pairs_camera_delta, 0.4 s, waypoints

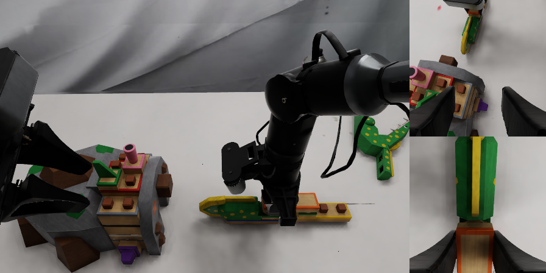R 119 114 483, 4 73 68, 3 -68 73, 31. L -145 51 304, 63 39 67, 23 73 -64, 43. Camera 471, -5 -73 -68

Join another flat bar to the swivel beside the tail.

R: position x=+1 y=+3 z=+2 rotation rx=-0.1 ry=+0.4 rz=+0.1 grip=-11 | L: position x=+0 y=+0 z=+0 grip=+1
